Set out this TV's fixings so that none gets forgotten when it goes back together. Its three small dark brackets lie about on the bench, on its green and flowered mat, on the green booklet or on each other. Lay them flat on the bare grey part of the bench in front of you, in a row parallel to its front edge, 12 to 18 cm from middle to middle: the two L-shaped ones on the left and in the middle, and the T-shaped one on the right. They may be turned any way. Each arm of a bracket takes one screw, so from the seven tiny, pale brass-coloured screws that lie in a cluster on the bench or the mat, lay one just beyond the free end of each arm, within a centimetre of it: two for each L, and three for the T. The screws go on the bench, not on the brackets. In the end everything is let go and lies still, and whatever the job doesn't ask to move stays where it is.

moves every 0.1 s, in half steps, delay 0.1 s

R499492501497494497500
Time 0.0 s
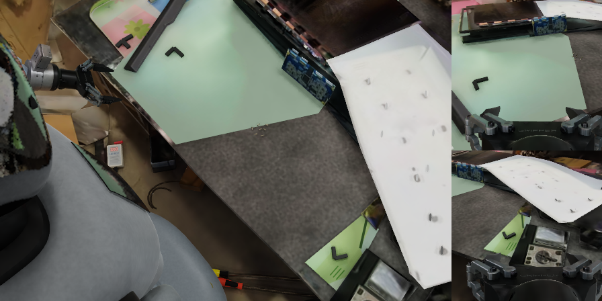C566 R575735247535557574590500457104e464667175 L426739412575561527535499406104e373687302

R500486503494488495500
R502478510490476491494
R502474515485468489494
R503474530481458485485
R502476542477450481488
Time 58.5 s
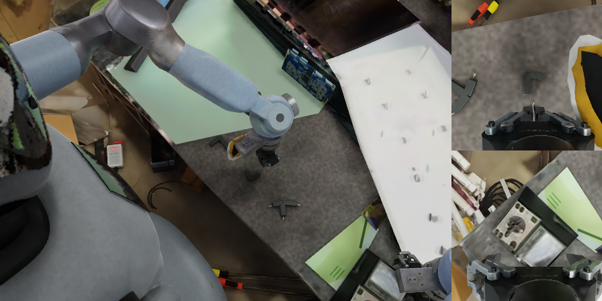C566 R601742275500600502496498600103e556632204 L528768361502600501445501583005e453646385

L500524494
L497522497
L496518502
L497514500
L500508497
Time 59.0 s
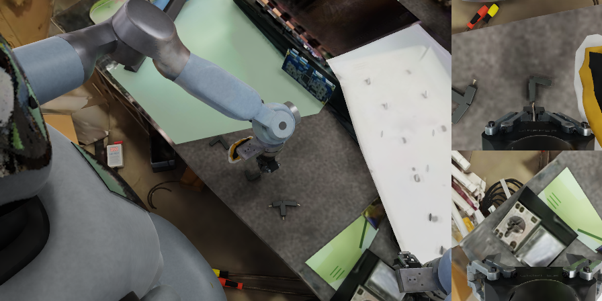C566 R601742275500600502496498600103e556632204 L527774360500600500446500584005e455649381

L499504499
hold
hold
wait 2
L500500500500500500514
L500500500500500500506
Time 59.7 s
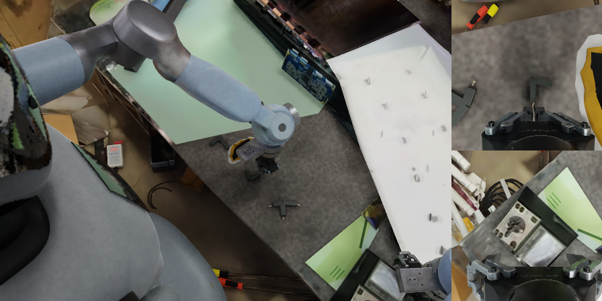C566 R601742275500600502496498600103e556632204 L527774359500600500446500584006e455649381

hold
hold
hold
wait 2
L500486500
L500472500
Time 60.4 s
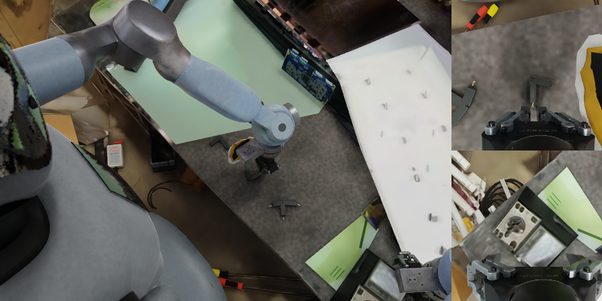C566 R601742275500600502496498600103e556632204 L527774359500600500446500584011e455649381

L505466507500484500500
L509466514500468497500
L510472528500452497500
L507476539500444500500
L509482549500440500500
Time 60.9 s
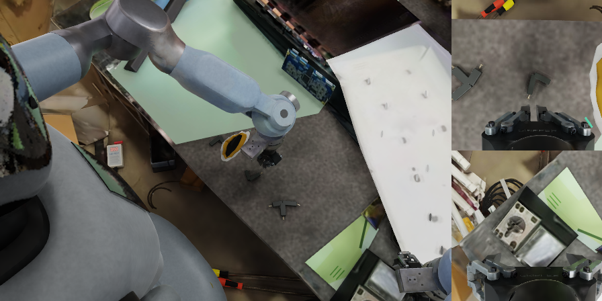C566 R601742275500600502496498600103e556632204 L527767363500600500425500567011e452648384

L508488556500436500500
L508492562500434500500e476526500
L508494562500436500500e480528495
L507500558499436499500
L508500562499434499500
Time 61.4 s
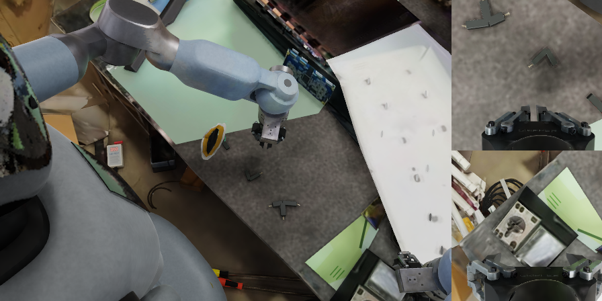C566 R601742275500600502496498600103e556632204 L529765376500600501401500515011e448652384

L506502565500434500500
L507504563500436500500
L509510555499436499500
L509512555499436499500
L506514546499442501500
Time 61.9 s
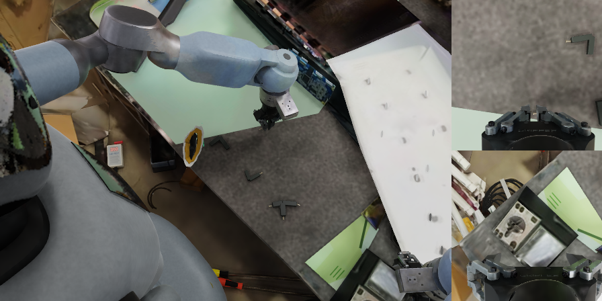C566 R601742275500600502496498600103e556632204 L531766392500600501410501457011e449655381

L506516538500448500500
L504518525500458500500
L499518518497466500500
L503514508499476499500
L502510504500484500500
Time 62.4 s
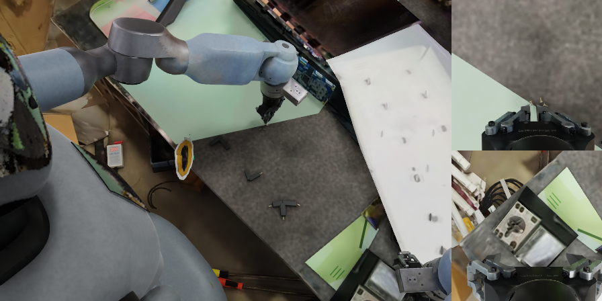C566 R601742275500600502496498600103e556632204 L532770400500600501433501425011e453657377

L500506497500492500500
L503502497
hold
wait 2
L501502499499484499500
L501506499499466499500
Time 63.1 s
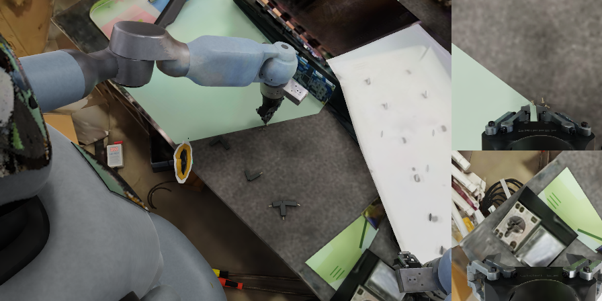C566 R601742275500600502496498600103e556632204 L532772400500600501439501421011e454658375

L500512497499470501500
L500514494499480501500
L500512497500490500500
L499510499
L501506499
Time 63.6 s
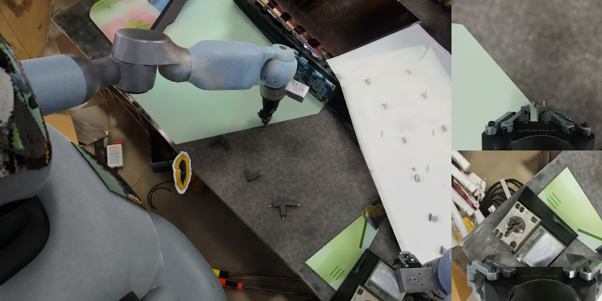C566 R601742275500600502496498600103e556632204 L532774400499600501455501411011e455660373

L503502497
L503502497499500499495
L501502496499500499495
L500502497500500500495
hold
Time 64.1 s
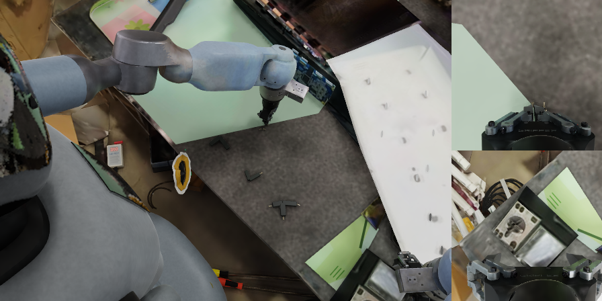C566 R601742275500600502496498600103e556632204 L532775400500600501455501411003e455660373

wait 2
L500484500500500500508
L500470500
L491458478500520500500
L481450455500540500500
L467462415499554499500
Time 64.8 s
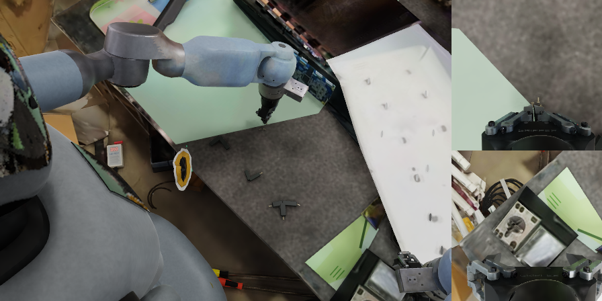C566 R601742275500600502496498600103e556632204 L530769397499600501448500415003e449660377

L456476389500560497500
L445496376499560499500
L445506376499558501500e449520505
L455514401499550501500e464524494
L467520415496542499500
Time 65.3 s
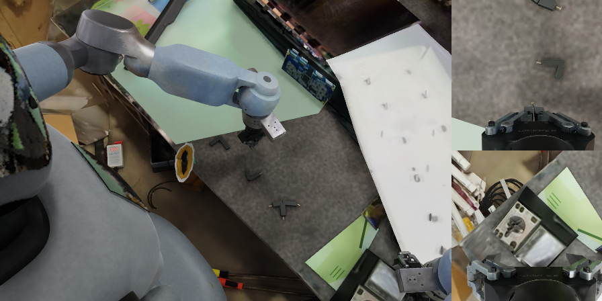C566 R601742275500600502496498600103e556632204 L519766372500600502413501450003e435660384

L476522456500530500500
L482526475500522500500
L494524489500510500500
L497524494
L500518497
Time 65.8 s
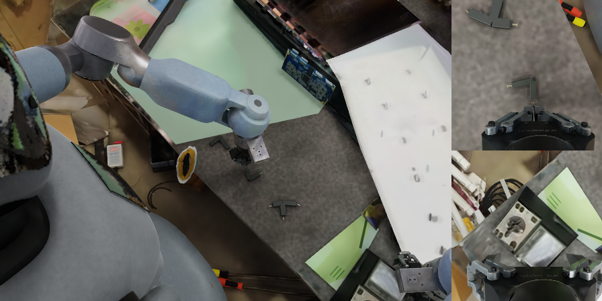C566 R601742275500600502496498600103e556632204 L515772363501600501405501468003e432663383

L498514496
L498508496e498516487
L500504497e497514489
L500502494
hold
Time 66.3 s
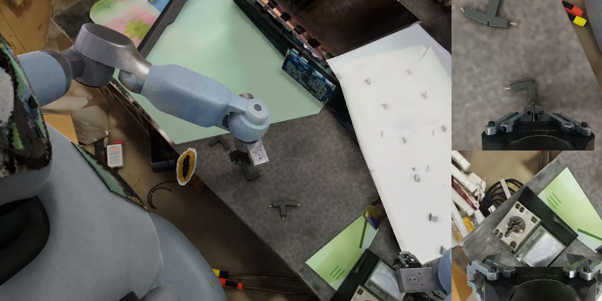C566 R601742275500600502496498600103e556632204 L514775362501600501405501469003e432666381

hold
hold
L501500501500500500514
L500500500500500500507
hold
hold
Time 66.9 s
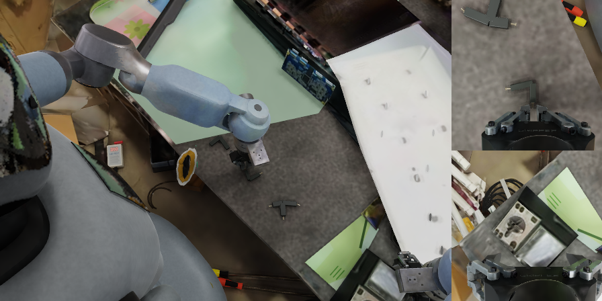C566 R601742275500600502496498600103e556632204 L514775362501600501405501468011e432666381

hold
hold
L500484500
L500470500
L515458528499484499500
L528452550496466499500
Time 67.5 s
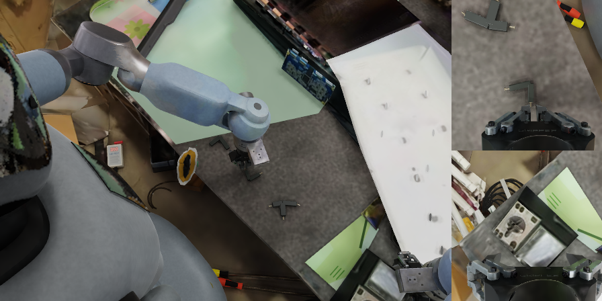C566 R601742275500600502496498600103e556632204 L514771362500600500406500467011e432665381

L545466590496452499500
L554482615496444499500
L553498617497446500500e543506477
L550508606497450500500e551508471
L536522576494456500500
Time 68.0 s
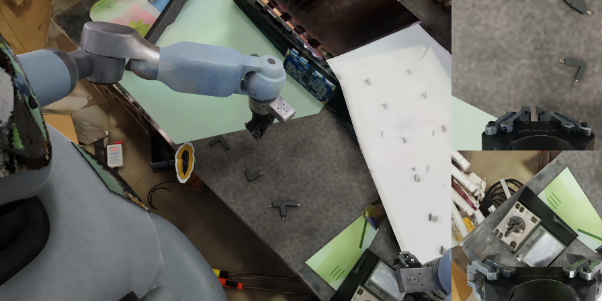C566 R601742275500600502496498600103e556632204 L526766384502600497427499431011e438664380

L524526566497464500500
L513524542497474500500
L505522521497482500500
L500512508500492500500
L500504503
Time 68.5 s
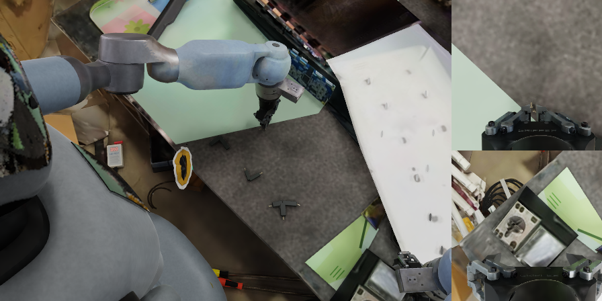C566 R601742275500600502496498600103e556632204 L531771395503600494446497416011e448664375

hold
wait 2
L501508501
L503514500
L501516499
L499514499
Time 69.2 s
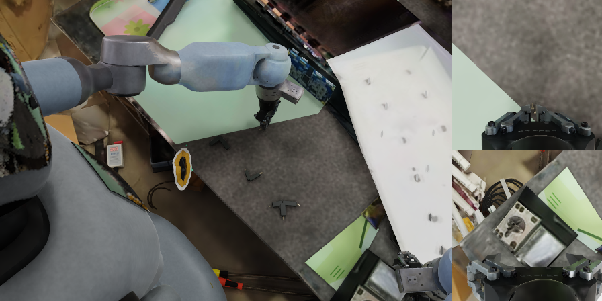C566 R601742275500600502496498600103e556632204 L531773395503600495446497416011e449665373

L497510500
L499506499
L500502500499500501495
L501500499500500500495
L500500497500500500495
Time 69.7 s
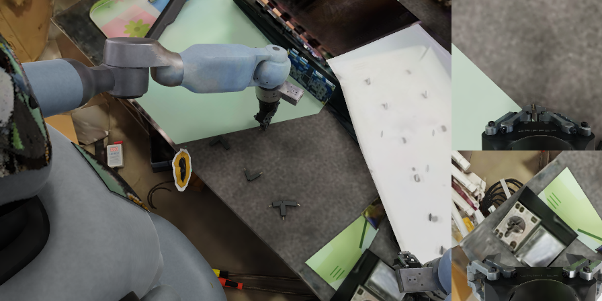C566 R601742275500600502496498600103e556632204 L531775395503600495447497415005e450665372

hold
L497502503
L497502503
L497488503500500500508
L499474501
